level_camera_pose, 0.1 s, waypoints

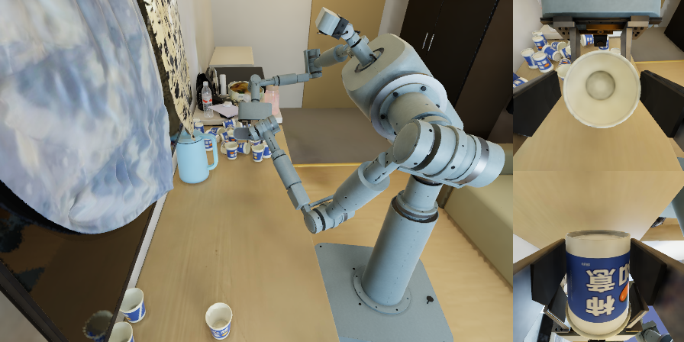R -8 611 1148, -1 67 -75, 100 1 -1, 58. L -10 571 1116, 0 48 88, 100 1 0, 83. Camera 813, 0 57 83, 100 0 0
R498653537499567425600501499058 L498643529500548588600501500083

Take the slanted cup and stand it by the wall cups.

R498653537499567425600501499056 L498643529499549587600501500081
